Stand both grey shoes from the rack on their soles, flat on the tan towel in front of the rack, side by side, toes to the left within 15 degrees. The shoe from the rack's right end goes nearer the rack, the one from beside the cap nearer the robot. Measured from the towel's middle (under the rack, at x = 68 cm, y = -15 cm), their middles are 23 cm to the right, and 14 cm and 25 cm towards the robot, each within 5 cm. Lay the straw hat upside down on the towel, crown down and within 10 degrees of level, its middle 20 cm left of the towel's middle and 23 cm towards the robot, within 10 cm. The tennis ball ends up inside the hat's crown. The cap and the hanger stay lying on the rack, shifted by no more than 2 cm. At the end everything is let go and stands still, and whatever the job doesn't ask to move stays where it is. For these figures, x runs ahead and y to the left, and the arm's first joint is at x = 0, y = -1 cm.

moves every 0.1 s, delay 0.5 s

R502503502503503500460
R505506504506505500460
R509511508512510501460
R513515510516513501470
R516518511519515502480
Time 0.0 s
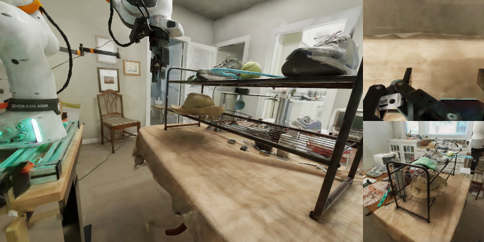C512 R478493394501599486455513589089e372380369

R517519512520515502490
R518519514521515502500
R519518515521515501500
R519517516521515501500
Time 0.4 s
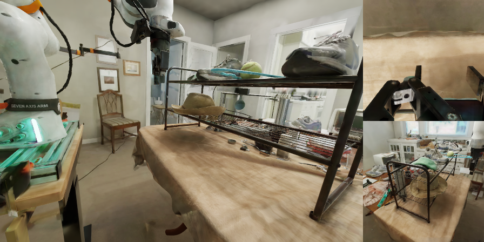C512 R479495396500600494463505593055e374380369

R519517517520515500500
R518517518520515500500
R517517519520515499500
R516517519519515499500
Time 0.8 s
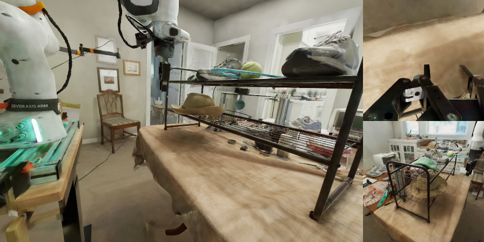C512 R484500399499599515479485597044e380380369

R516517519519515498500
R515517519518516498500
R514518519518516497500
R513518520517517497500
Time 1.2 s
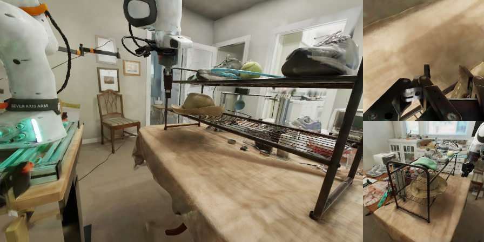C512 R488505405503593536496464593044e387380370

R511517518516516497500
R508514513511512497500
R506511511509510497500
R505508509507508497500
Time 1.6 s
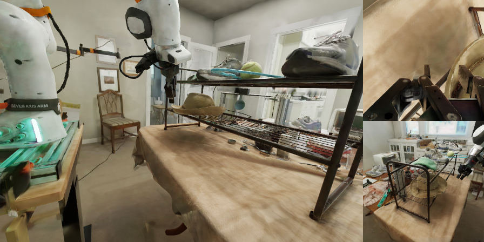C512 R492508410510585552510447585044e393381372

R505506509507508497500
R504506508506507497500
R502505507505505498500
R501505507505505498500
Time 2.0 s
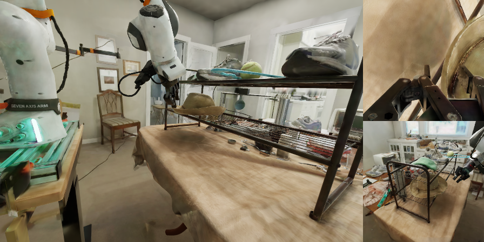C512 R495513417521574563522433571044e399382375

R501505509505505498500
R501504509506504498500
R499503507504502499500
R498502505503501499500
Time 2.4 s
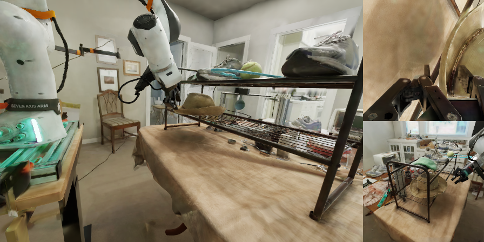C512 R497515419527570566526429565044e401383377

R498500504
R499499503
R498499503
R498499503
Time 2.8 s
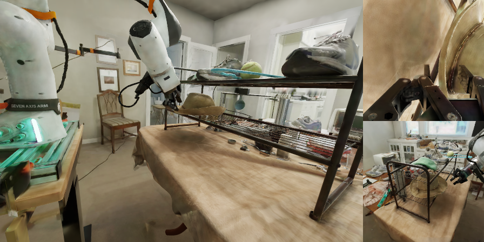C512 R498516421531567568529425560044e403383378

R498499503
R498499503
R498499503
R498500502
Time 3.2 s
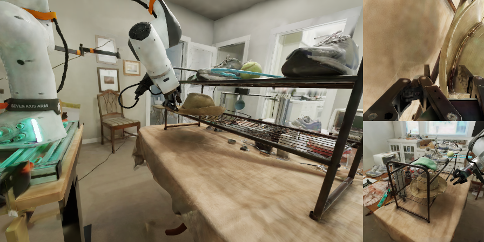C512 R498516421532566568529425560044e404383378

R498500501
R498501501
hold
hold
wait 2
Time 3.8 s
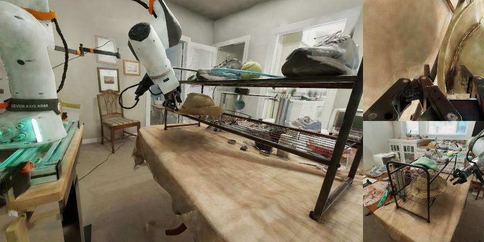C512 R498516422532565568528424559044e404383378

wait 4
R503506506
R506512513
R510522522
R515530530
R516528526
R516527523
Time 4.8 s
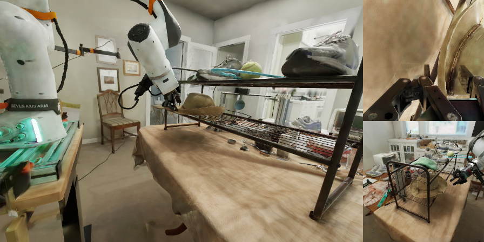C512 R497516422532565569528424559044e404384379

R516524519
R515518516
R513515514
R510510510499500500460
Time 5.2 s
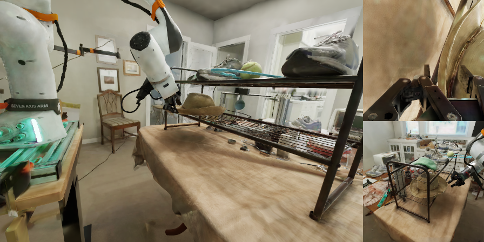C512 R498522429533564569528423558044e409386383

R508506506499500500460
R506503503499500500460
R505501502500500500469
R504502501499500500479
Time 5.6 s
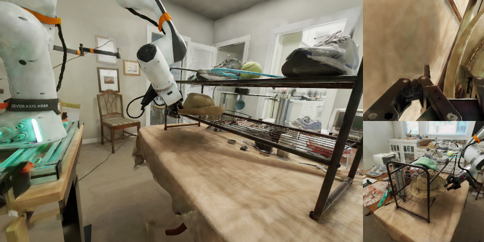C512 R501527433532565569528424559044e414389387

R503504498499501500488
R502505498499501500489
R502505498499500501490
R501505498498500501491
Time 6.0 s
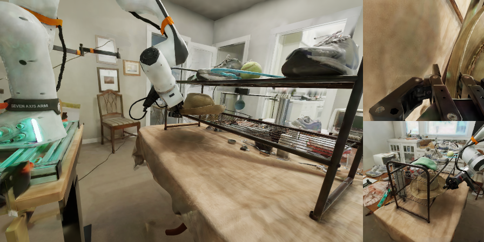C512 R502528436532564569527423558012e416390389

R501505498
R501505498
R501505498
R501505498
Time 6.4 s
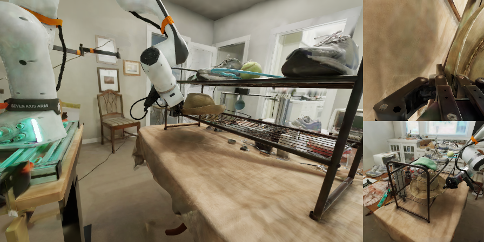C512 R503528436533564569527423558010e416390389

R500496495
R498486493
R488482482499497501491
R479477471499494501491
R476477470500494501491
R469478466502493501491
R464480467503491501491
R463481469504491501491
R465481472504491501491
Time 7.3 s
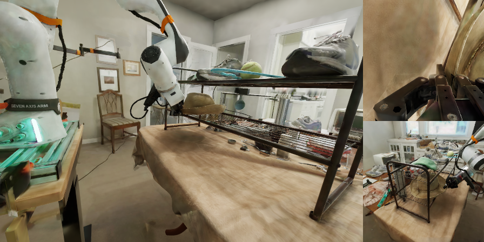C512 R502527434531566569526425560009e415390388

R468481477504492500491
R472481482504493500491
R476481486504493499491
R480482489504494499491
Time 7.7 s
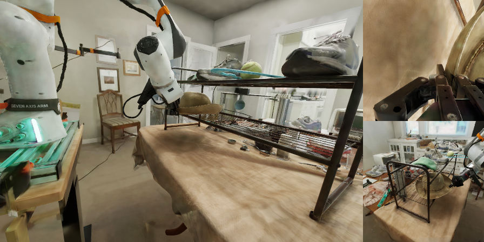C512 R496526423525568569521427564009e412387383

R485483494504496499491
R487483495504497498491
R487484496504497498491
R487484495504496498491
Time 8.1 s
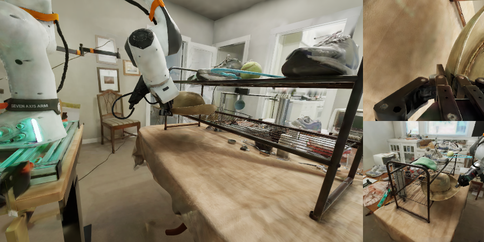C512 R489525415519568571518427566009e408385378

R487484494504496499491
R487484493504496499491
R488484495504497499491
R490484497504498499491
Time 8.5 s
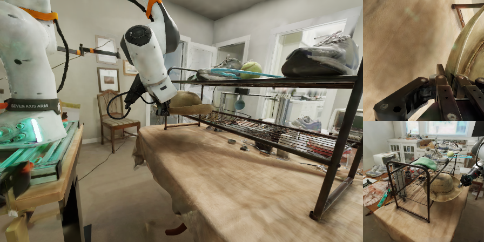C512 R486524412516568571515427566009e407384376

R492484500504498498491
R493484501504499498491
R493484502504499498491
R494484502504499499491
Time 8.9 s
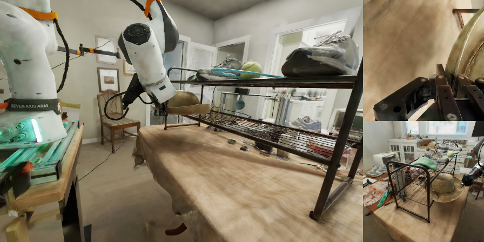C512 R484524409514568572514427567009e406384375

R494484502504499498491
R494484501504499498491
R494484501504499499491
R495484501504499499491
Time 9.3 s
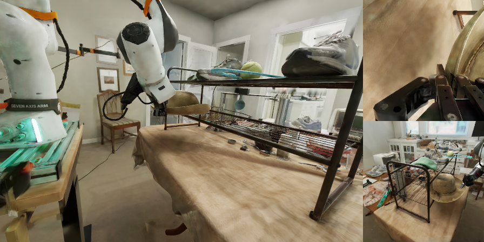C512 R484524409513568572513427566009e406384375

R495484501504499499491
R495484501504499499491
R495484501504499499491
R495484501503499499491
R486485496504496499491
R477485491504492499491
R465485484505488499491
R456484480506485498491
R456483481507486498491
R454479483510486498491
R453476486512486499491
R458475489512487499491
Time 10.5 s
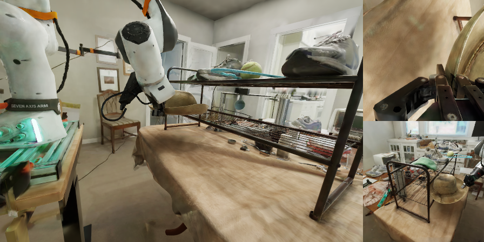C512 R480524407508568573509426567009e405384373

R458470492516489499491
R457466495520490500491
R459461500524492501491
R463460502525494502491
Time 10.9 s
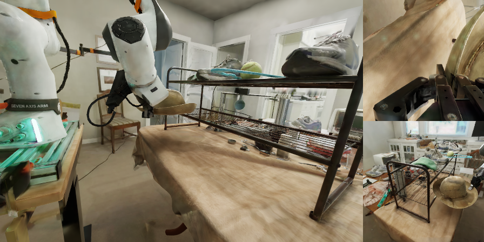C512 R467523400496563577500423563009e404384370

R467461504526496502491
R470463504526496503491
R472465504525496503491
R474466502524496504491
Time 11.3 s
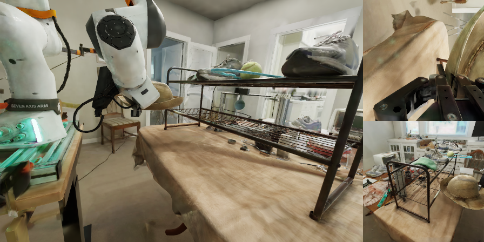C512 R457518398488553584495415552009e403384367

R479471500520497503491
R483474498517497502491
R489481497509499513491
R494485496503500523491
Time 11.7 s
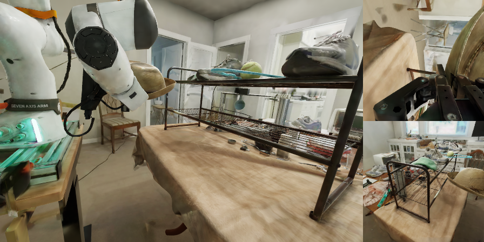C512 R447507400483527595496404527009e407385365

R497487496497502541491
R498487496493503555491
R499487496491504567491
R498487496489504574491
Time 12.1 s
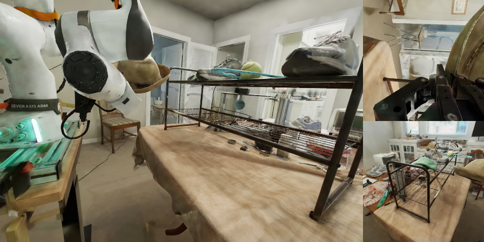C512 R441502401481511598500401511009e413387365

R498488497489504575491
R498488498492502557491
R498488498492502558491
R498488499491503564491
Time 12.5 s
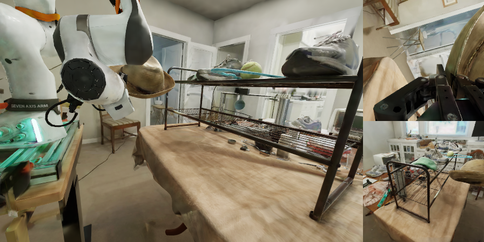C512 R441502401481509598545412517009e415388365

R498488498490503571491
R498488498493502555491
R498489499492502557491
R498489499491503564491
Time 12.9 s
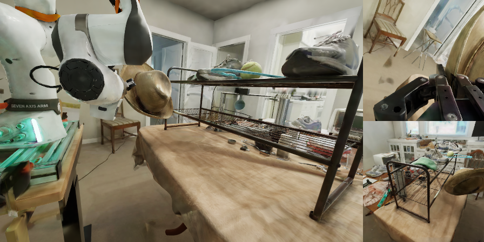C512 R441502400481509598586453520009e415389365

R498489499489504571491
R499488499492503555491
R499488499492503558491
R499487499492503560491
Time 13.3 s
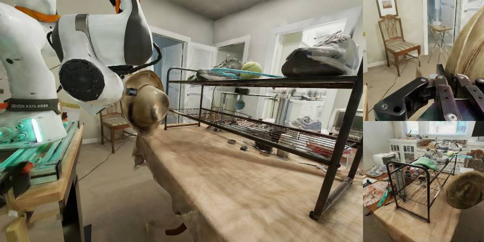C512 R441502400481508598597518517009e416389366

R499488500491504566491
R500488500492503559491
R500488500493503551491
R508493502500504533491
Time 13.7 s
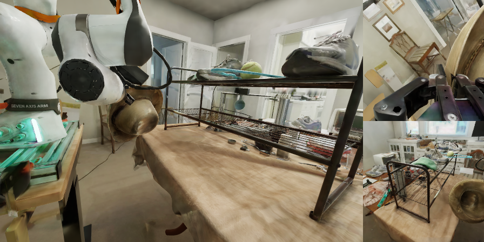C512 R441502400481509598570572507009e416389366

R516499504506505520491
R528508506513508511491
R535517507517510507491
R531518505515508504491
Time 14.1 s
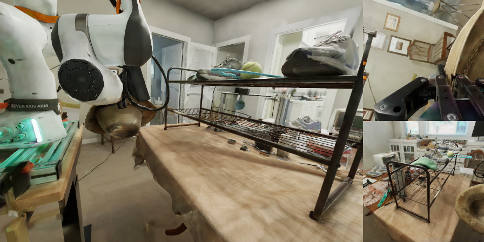C512 R440502400480509598518598495009e418390367

R532523504517509503491
R535522504518510502491
R533516503517509501491
R535518503518510500491
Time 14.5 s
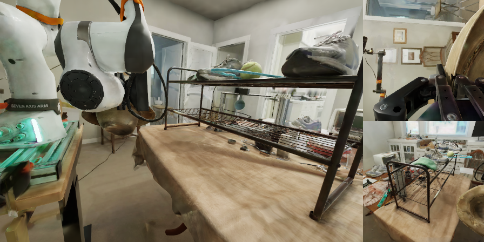C512 R445502402485502599504600498009e423393368

R538518503519511500491
R534514502518510500491
R534514502517509500491
R532513502516508499491
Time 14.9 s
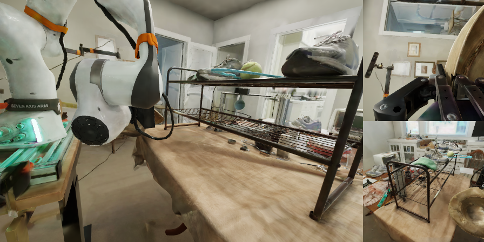C512 R454510405495489599502599511009e440407369

R530509502514507499491
R527505503511505499491
R523502503508503499491
R521499503506502499491
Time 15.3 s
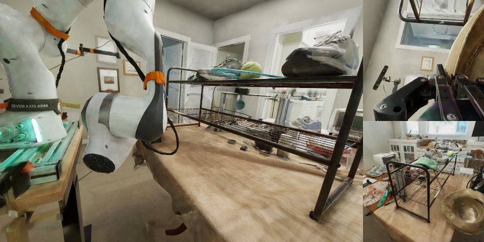C512 R464518408506473596503596526009e451424366

R518498503504501500491
R517498502503501501491
R513497500503500501491
R512499500502500502491
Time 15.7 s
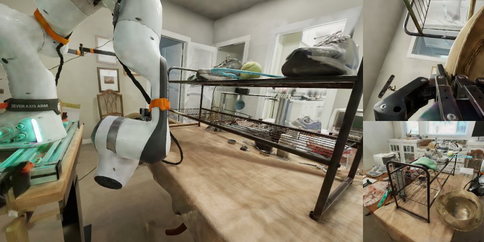C512 R471523410511464593505593535009e455434365

R511500500502500502491
R512502500502501502491
R511503500502501502491
R510502499
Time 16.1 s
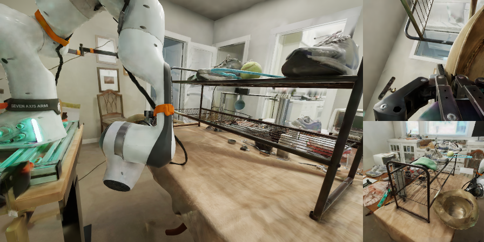C512 R474524412511462592507593537009e456436365

R508501498
R507500498
R507500498
R507500498
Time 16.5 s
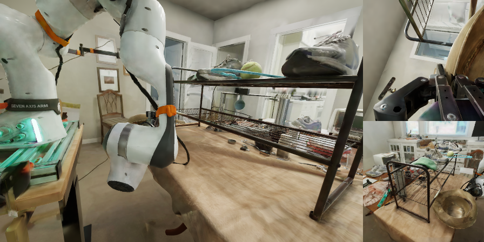C512 R475524412511462592508592538009e456437365

R507500498
R507499498
R506499498
R505499498
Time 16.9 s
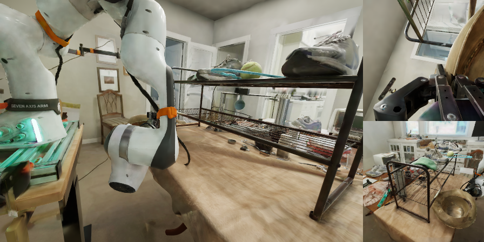C512 R476525413511461591508592538009e457438365

R505499498
R505499498
R505499498
R504499498
R504499498
R504499498
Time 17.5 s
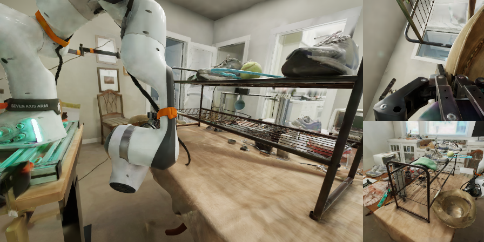C512 R476525413511461591507592538009e457438364

R503499498
R503499498
R503499498
R503498498
R503498498
R502498499
R502498499
R501498499
R501499499
R501498499
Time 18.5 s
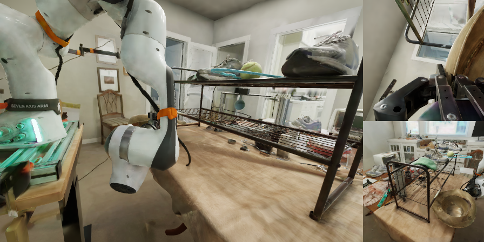C512 R477525412512461591507592539009e457439364

R501498499
R501498499
R501498499
R501498499
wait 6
R500499501500499500540
R500499501500499500540
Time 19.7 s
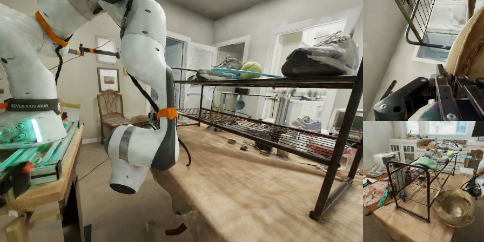C512 R477525412512461591506592539009e457439364

R500499501500500500540
R499499501500500500540
R499499501500500500540
R499499500500500500540
R499499500500500500540
R499499500499500500531
